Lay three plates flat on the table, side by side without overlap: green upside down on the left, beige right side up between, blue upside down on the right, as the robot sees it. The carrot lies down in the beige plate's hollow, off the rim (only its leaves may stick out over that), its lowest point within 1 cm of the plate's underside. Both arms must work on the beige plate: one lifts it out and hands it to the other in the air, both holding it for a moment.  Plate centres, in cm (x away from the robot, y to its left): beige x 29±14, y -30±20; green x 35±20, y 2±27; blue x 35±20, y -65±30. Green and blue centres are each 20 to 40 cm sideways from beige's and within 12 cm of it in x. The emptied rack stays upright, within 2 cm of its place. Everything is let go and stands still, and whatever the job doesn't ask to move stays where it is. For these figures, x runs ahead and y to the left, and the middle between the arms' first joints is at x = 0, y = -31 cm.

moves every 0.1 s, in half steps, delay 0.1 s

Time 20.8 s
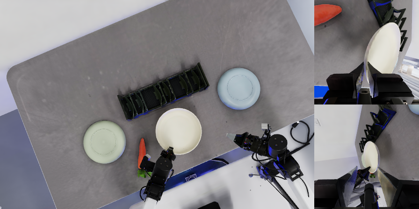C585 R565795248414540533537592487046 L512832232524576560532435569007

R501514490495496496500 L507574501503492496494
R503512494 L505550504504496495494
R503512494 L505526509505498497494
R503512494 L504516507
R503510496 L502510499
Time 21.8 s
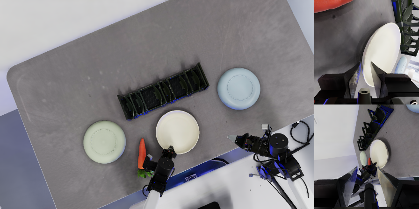C585 R565796246414542530539591486046 L513843233523575562529434569025

L485470467496504505505
L475462454496510509500
L461468453492528523514
L453480455489542533512
L447484461487556543521
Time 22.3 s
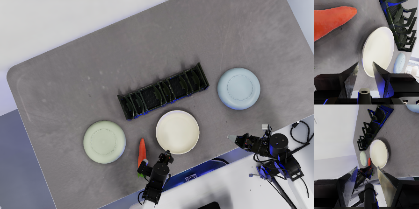C585 R565796246414542530539591486046 L506834226522578558544439566039

L447484465487562548515
L444486464488566550517
L443488462488566550510
L442488463487566548506
L441486466487566548500
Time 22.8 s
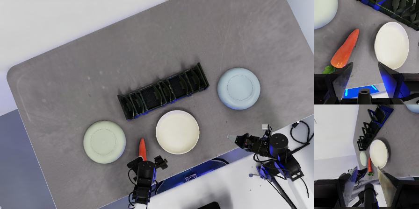C585 R565796246414542530539591486046 L492829220515589543587468538063

L442488468489564547500
L444488469491562546500
L460490476491548534500
L473494483494534523500
L488498491497518511500
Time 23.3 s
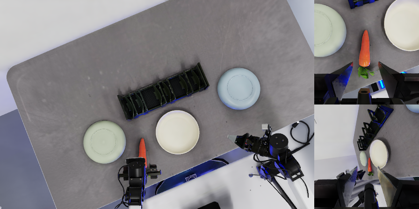C585 R565796246414542530539591486046 L480827215502594534600498501063

L497498495497508504500
L503500496
L504498498
hold
hold
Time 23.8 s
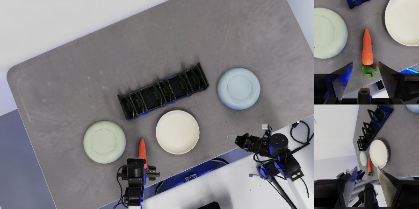C585 R565796246414542530539591486046 L479827214500594533600500498063

hold
hold
L502510504
L504522507
L505544518
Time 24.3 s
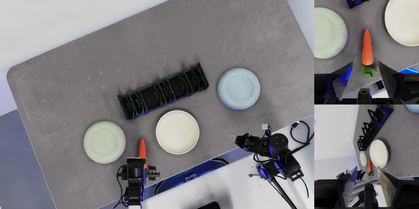C585 R565796246414542530539591486046 L480828214501595532600500498063

L506562524
L505568529504500498496
L504568532
L505550527
L504536520
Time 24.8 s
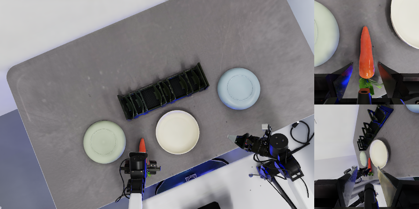C585 R565796246414542530539591486046 L481843219501595532600500497060

L504516512504498498460
L502508504502498499460
L502504499499498498460
L502504499499498498464
L501504497499498498465
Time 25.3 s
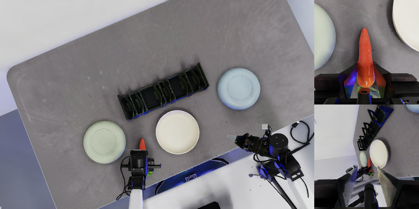C585 R565796246414542530539591486046 L481845221502594533600499497035

L501502497499498498465
L501486497
L501470497
L511444508
L522428515
L557440533
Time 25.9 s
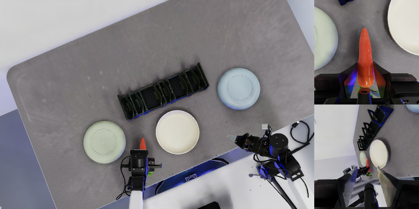C585 R565796246414542530539591486046 L483836223503594534600498497035

L583460548
L608482565
L613488575
L613494575501494502490
L607494572501494502490
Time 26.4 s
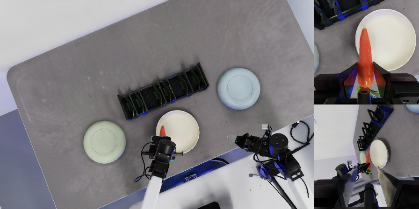C585 R565796246414542530539591486046 L509831239503594533600498495035

L576496552500494504490
L549496537
L518498517
L503500505
L494500501
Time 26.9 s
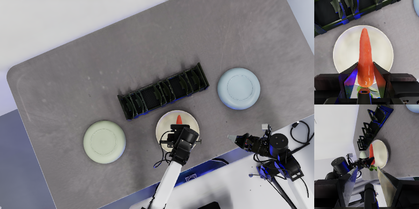C585 R565796246414542530539591486046 L522830247502595533600499497035

L495500503
L495500503
L495500503
hold
hold
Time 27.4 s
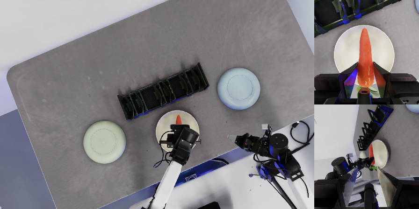C585 R565796246414542530539591486046 L521830247501594533600500498035

hold
hold
L498512501
L496524502
L493544504
L491558505
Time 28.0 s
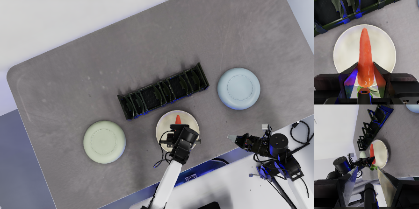C585 R565796246414542530539591486046 L520834247500595533600500498035

L494556506
L498546505
L502530504
L501520502
L500510500
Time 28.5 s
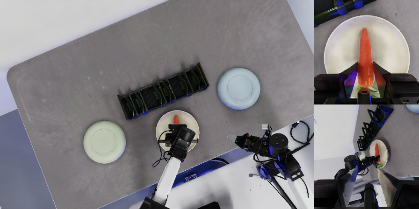C585 R565796246414542530539591486046 L519843247500594533600501499035

L500506500
L500506500
L500506500
L502504499
L502504499
L500504500
hold
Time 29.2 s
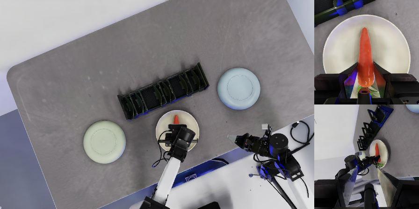C585 R565796246414542530539591486046 L519844248500594533600500498035

L502502499500500500522
L501500497500500500522
L500480491500500500519
L500458484
L503420471
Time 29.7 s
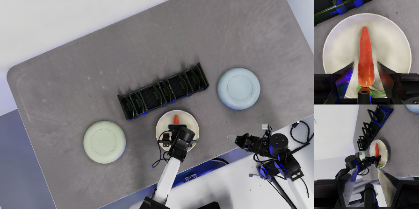C585 R565796246414542530539591486046 L519842246500594533600501498055

L503394464
L501404468
L497430470
L496466480
L497482490
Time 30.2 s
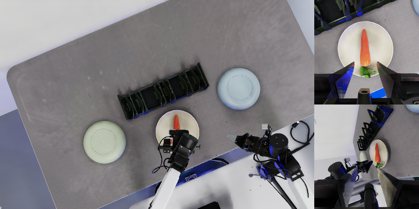C585 R565796246414542530539591486046 L520825241501595533600500497055

L496490497
L497490499
L497490499
L500492500
L500494500
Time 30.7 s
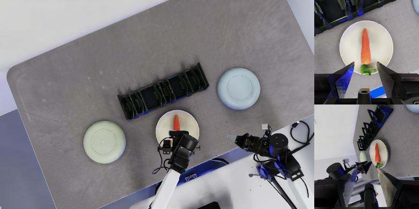C585 R565796246414542530539591486046 L520824240500594533600500498055

hold
hold
hold
hold
hold
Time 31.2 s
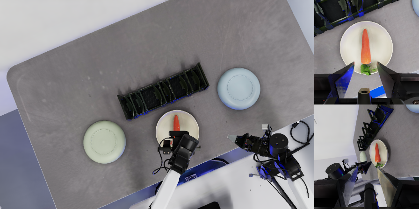C585 R565796246414542530539591486046 L520824240500594533600501498055

hold
hold
hold
hold
hold
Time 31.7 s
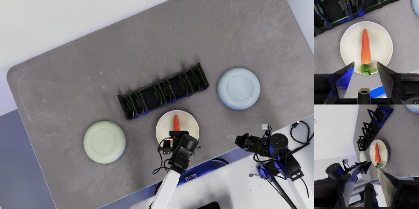C585 R565796246414542530539591486046 L520824240500594533600501498055

hold
hold
hold
hold
hold
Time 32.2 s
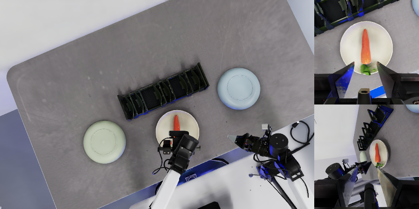C585 R565796246414542530539591486046 L520824240500594533600501498055

done
